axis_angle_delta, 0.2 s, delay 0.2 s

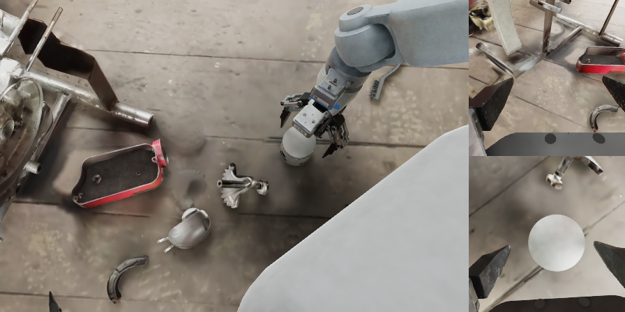R 266 -236 70, -12 40 -91, 97 26 -1, 101. L 305 333 235, 79 -21 -57, -27 -96 -1, 101. Camera 108 52 1194, 19 -14 -97, -60 -80 0

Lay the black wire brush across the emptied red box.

right position: 0.3 -4.2 7.2; rotation: -0.83 -0.55 -0.05 8.8; gripper: 8.5
